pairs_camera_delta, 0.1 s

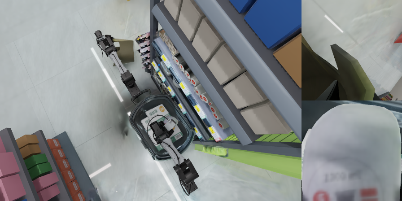R 120 189 1256, 33 -25 91, 77 63 -11, 73. L -375 -609 1692, 37 -42 82, 5 -88 -47, 26. Camera 1316, 0 -21 -98

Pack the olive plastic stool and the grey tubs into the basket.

R: position x=+7 y=+13 z=+8 rotation rx=-2.9 ry=+0.5 rz=+0.1 grip=-41 | L: position x=+4 y=+3 z=+2 rotation rx=-1.1 ry=+0.3 rz=-0.1 grip=-26
